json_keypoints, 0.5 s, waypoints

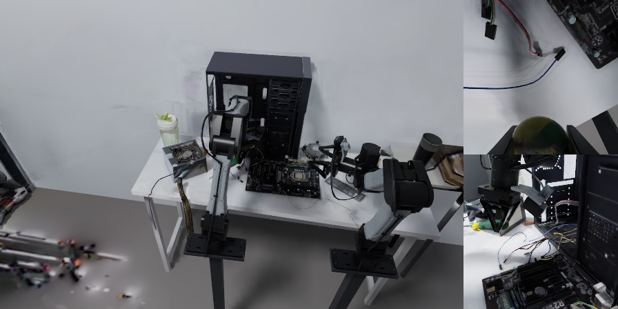R 312 -92 200, 43 90 -7, 90 -43 -4, 97. L 354 214 108, -24 4 -97, -64 -76 13, 28. Camera -577 120 979, 74 9 -67, 12 -99 0
{"right": {"points": [260.2, -199.8, 208.0, 259.1, -66.5, 202.1, 364.4, -117.1, 197.6]}, "left": {"points": [382.4, 209.9, 224.1, 338.0, 196.2, 110.8, 369.2, 232.8, 104.6]}}

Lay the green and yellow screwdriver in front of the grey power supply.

{"right": {"points": [268.0, -204.4, 210.7, 255.4, -71.4, 205.0, 365.8, -113.5, 202.8]}, "left": {"points": [375.1, 248.9, 174.5, 344.4, 280.4, 62.4, 362.1, 289.8, 62.0]}}
